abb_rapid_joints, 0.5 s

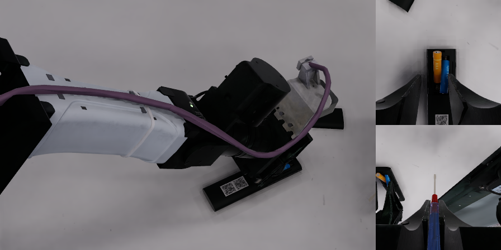R joints -5 74 58 -78 -6 58, 166 -272 125, -7 11 -99, -89 -45 1, 13. L joints -61 114 68 2 3 2, 235 -126 32, 31 -66 -69, -90 -43 1, 37. Camera -124 7 696, 53 -1 -85, -2 -100 0
T_ROB_R: MoveAbsJ [-4.5,74.3,57.9,-78.2,-6.2,58.4], vmax, fine, tool0;
T_ROB_R: g_MoveTo 13.1;
T_ROB_L: MoveAbsJ [-61.4,113.5,68.0,2.5,3.1,2.0], vmax, fine, tool0;
T_ROB_L: g_MoveTo 36.8;

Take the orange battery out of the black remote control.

T_ROB_R: g_MoveTo 0.0;
T_ROB_L: MoveAbsJ [-61.5,114.1,70.5,7.2,3.9,2.9], vmax, fine, tool0;
T_ROB_L: g_MoveTo 36.3;
